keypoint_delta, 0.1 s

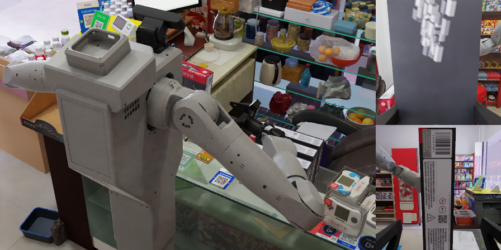R 149 1081 1629, -82 -31 49, 51 1 86, 86. L -75 1076 1755, 85 -18 -49, -50 -1 -86, 53. Base. Head 0 55. Camera 1466, 0 58 82, 100 0 0

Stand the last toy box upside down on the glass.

R500500500498500496502500504 L516503490518490537476490466 B500500500
